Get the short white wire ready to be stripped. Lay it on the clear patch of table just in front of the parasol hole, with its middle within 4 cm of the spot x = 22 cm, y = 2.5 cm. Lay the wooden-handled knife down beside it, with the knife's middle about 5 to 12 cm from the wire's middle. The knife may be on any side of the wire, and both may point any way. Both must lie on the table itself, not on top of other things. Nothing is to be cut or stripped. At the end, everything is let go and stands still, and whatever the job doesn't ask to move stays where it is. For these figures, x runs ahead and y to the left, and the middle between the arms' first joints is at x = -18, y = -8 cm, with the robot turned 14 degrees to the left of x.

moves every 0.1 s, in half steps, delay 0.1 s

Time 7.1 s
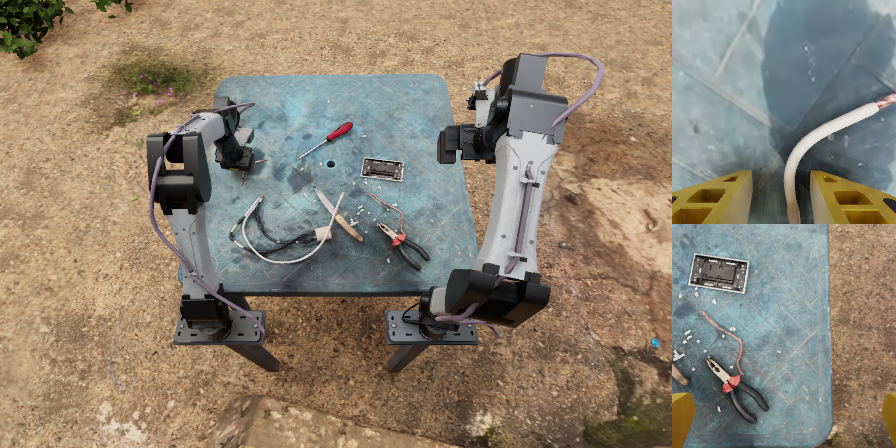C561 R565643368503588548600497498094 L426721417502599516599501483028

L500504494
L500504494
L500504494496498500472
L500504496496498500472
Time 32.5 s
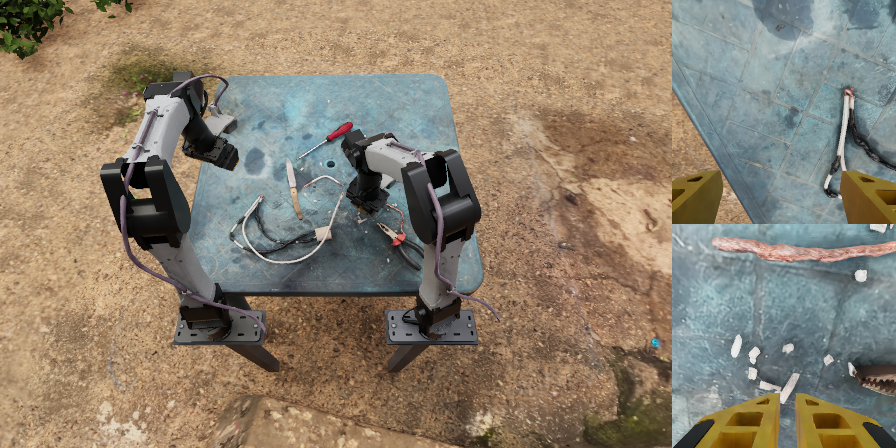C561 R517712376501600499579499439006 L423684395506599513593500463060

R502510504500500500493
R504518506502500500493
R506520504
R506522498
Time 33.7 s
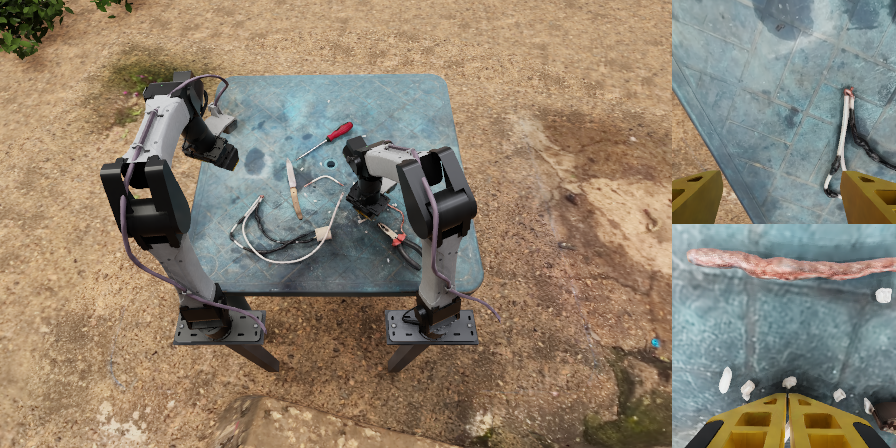C561 R517718377500600500578500438000 L423684395506599513593500463060

R502506498
R502506498
R502506498
R502504498
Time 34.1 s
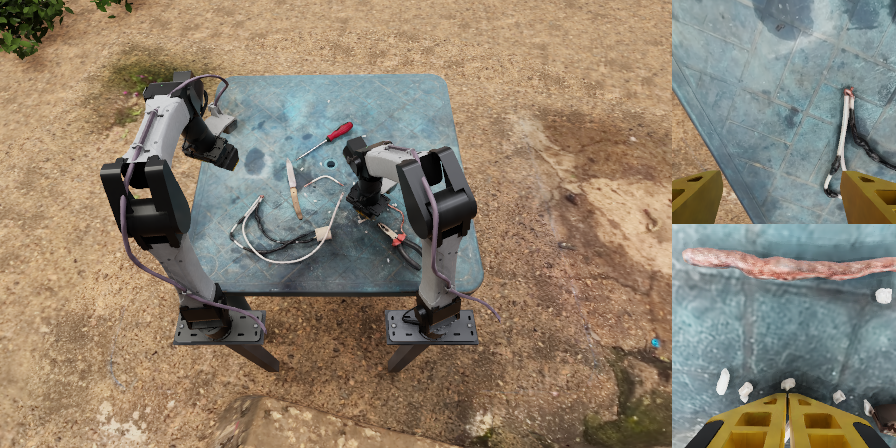C561 R517719377501600500578499438000 L423684395506599513593500463060

hold
hold
hold
R496502496
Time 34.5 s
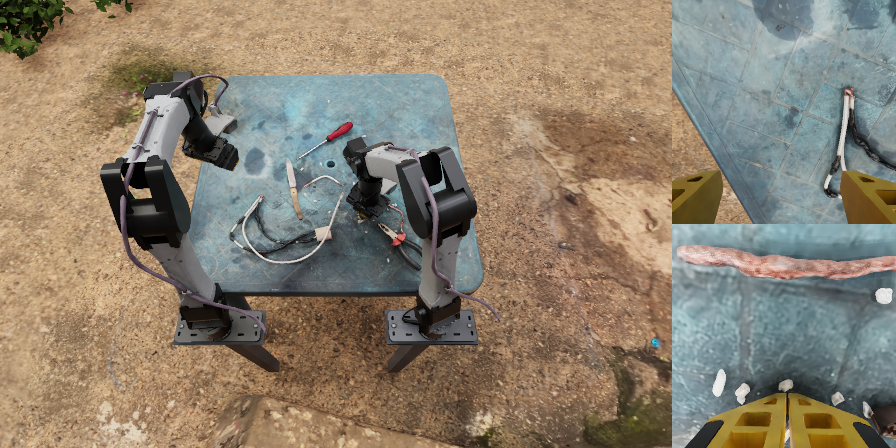C561 R517719376501600500579499438000 L423684395506599513593500463060

R490504493
R481504489
R477504487
R471504484
R465504480
R467504480
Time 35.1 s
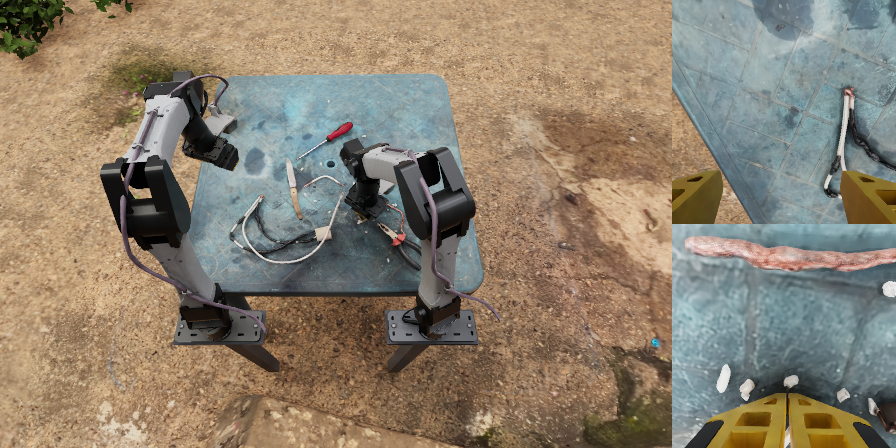C561 R516719376502600501579499439000 L423684395506599513593500463060

R471504480
R479494483
R483484485
R487460489
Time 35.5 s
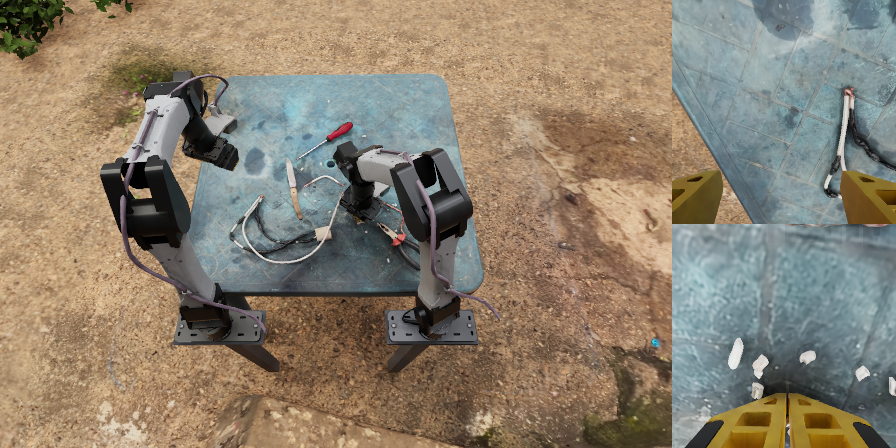C561 R513719374502600501579499439000 L423684395506599513593500463060

R488434497
R484408509506502506518
R483388521513502509518
R497384516515502511533
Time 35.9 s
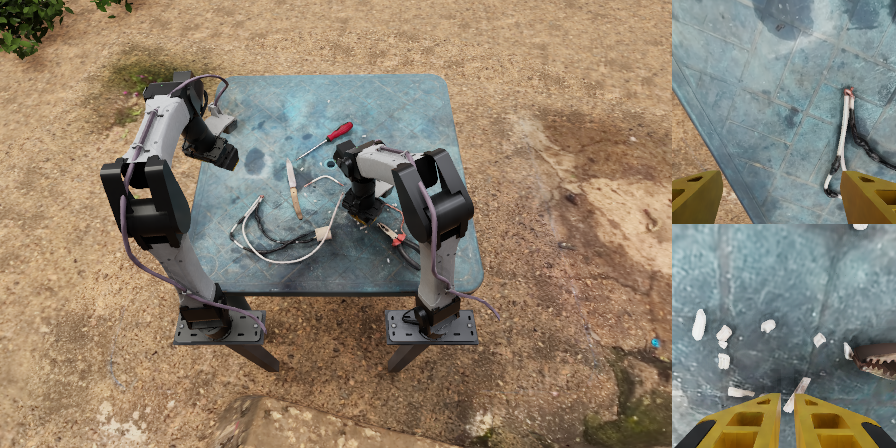C561 R515714370506600493579491439011 L423684395506599513593500463060

R511390511515502511522
R524398503513500509531
R532400502513500509521
R518424507515498509510
